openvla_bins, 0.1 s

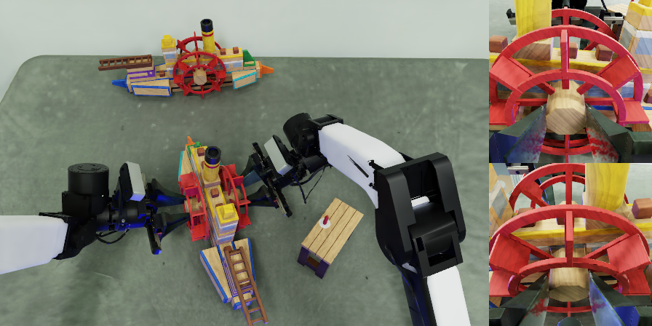R -17 66 744, -88 47 11, -33 -75 57, 31. L -105 85 717, 88 -2 47, 33 75 -58, 31. Camera 708, 0 -58 -81

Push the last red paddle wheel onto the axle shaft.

127 128 127 128 128 128 0 128 128 128 128 127 127 0
